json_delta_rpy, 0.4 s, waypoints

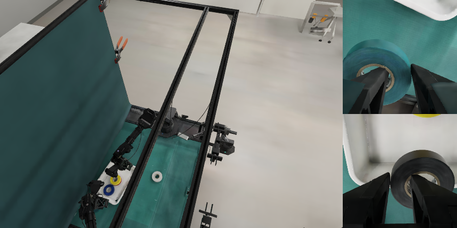R 160 -3 102, 0 0 -100, 99 -13 0, 19. L 188 282 129, -1 0 -100, -95 -30 1, 22. Camera -314 368 1459, 17 -55 -82, -95 -30 0

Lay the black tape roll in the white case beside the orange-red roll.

{"right": {"position": {"x": 12.9, "y": 10.0, "z": -13.6}, "rotation": {"roll": 0.5, "pitch": 0.0, "yaw": -0.3}, "grip": 0.00}, "left": {"position": {"x": 0.0, "y": -0.2, "z": 0.0}, "rotation": {"roll": 0.0, "pitch": 0.0, "yaw": -0.1}, "grip": 0.00}}
